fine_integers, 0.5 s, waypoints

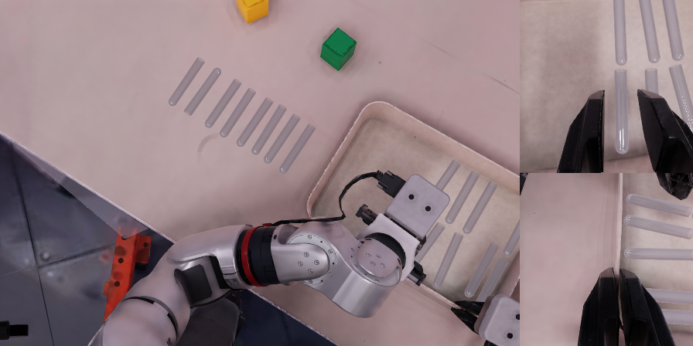R 246 -128 43, 5 76 -65, 99 4 13, 4. L 305 -29 45, 63 -15 -76, -14 -99 8, 24. Camera 70 41 922, 22 13 -97, 49 -87 0
24561,-12777,4300,-16534,-18200,-8952,377,30492,-2894,4514,28359,-1513,10259,2423

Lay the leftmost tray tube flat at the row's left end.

24583,-12783,4294,-16554,-18193,-8959,0,30101,-3405,1136,28267,-1703,10157,2476
